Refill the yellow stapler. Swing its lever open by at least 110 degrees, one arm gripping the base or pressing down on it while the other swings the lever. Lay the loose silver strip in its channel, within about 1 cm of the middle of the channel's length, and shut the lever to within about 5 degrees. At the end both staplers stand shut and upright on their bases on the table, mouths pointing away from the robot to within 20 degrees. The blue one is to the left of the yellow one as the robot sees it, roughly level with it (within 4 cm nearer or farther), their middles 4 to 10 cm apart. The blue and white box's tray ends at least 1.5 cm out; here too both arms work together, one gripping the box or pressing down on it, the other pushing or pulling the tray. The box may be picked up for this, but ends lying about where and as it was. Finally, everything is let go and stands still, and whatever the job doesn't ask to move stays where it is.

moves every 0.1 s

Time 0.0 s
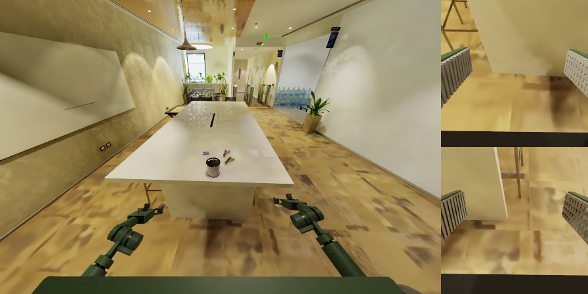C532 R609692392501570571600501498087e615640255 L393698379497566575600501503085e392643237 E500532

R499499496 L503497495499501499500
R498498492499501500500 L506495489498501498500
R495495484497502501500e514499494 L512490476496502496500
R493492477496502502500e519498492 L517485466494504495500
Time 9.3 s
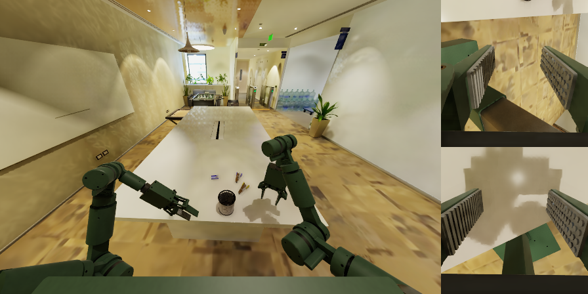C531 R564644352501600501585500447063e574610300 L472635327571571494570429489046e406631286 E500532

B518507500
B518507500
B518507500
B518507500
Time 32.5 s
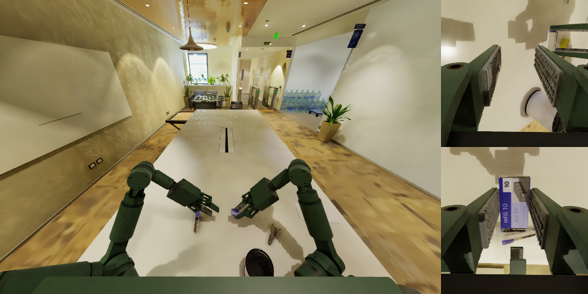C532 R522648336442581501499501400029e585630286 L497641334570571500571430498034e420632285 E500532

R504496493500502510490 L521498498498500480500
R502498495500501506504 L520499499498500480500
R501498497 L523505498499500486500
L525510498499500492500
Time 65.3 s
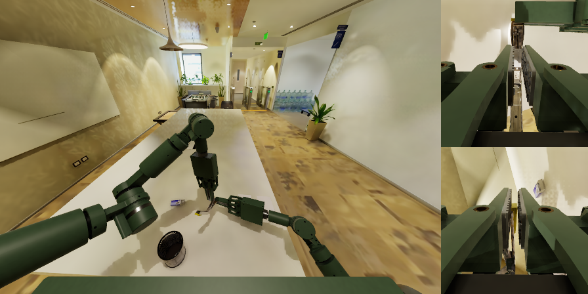C532 R492638347409514540502596473006e596645243 L486625338510599489591487460008e429579311 E500532

L501515497
L501510498
L501505499
hold
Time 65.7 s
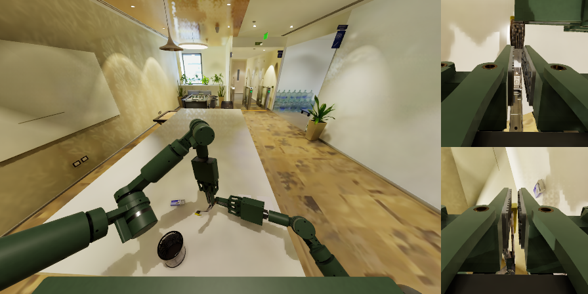C532 R492638347409514540502596473006e596645243 L487628338510599489591487460008e429583310 E500532

hold
hold
L500502501
L501504501
L501504501
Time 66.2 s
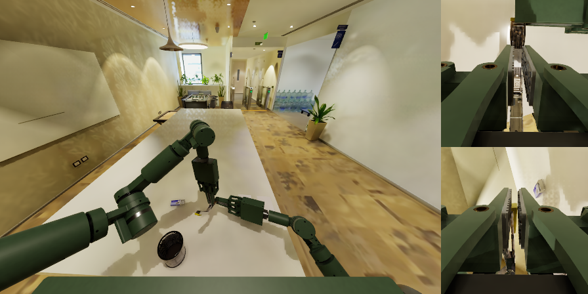C532 R492638347409514540502596473006e596645243 L487629338510599489591487461008e429583310 E500532

L501504501500499500500
L500502500
hold
hold
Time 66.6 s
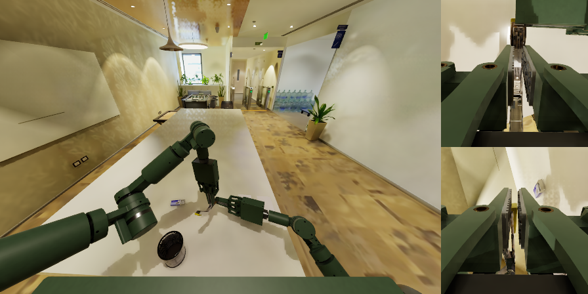C532 R492638347409514540502596473006e596645243 L487630338510599489591487461008e429584310 E500532

hold
L500500500500500500511
L500500500500500500511
L500500500500500500509
hold
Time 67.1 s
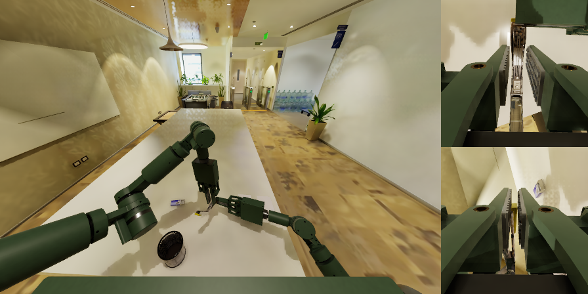C532 R492638347409514540502596473006e596645243 L487630338510599489591487461017e429584310 E500532

hold
hold
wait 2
L499495499500500500514
L498491498500500500514
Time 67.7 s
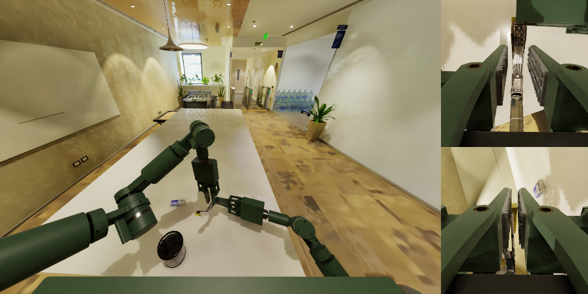C532 R492638347409514540502596473006e596645243 L487629338510599489591487461024e429583310 E500532

L497487496499500500517
L496484494499500500510
L490480482494501503507
L485478470488503505500
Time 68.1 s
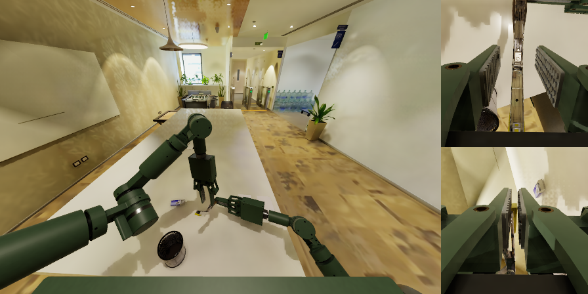C532 R492638347409514540502596473006e596645243 L483622332506598481591487461036e430579310 E500532

L484477466486503506500
L483478464485503506500
L486486469487502505500e499491501
L490494476491501504500e496498502
